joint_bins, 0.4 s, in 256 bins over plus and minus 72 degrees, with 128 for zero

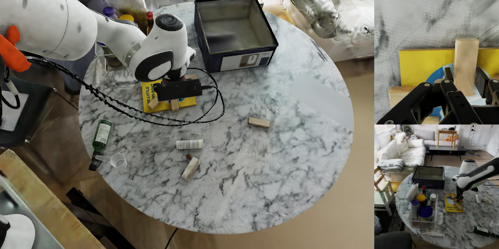R joints 4 38 -8 -103 10 143 -62, 650 -42 29, 0 0 -100, -77 64 0, 33. Camera 300 -388 774, 35 29 -89, 64 -77 1

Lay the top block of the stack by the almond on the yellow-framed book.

126 111 122 112 129 127 133 142
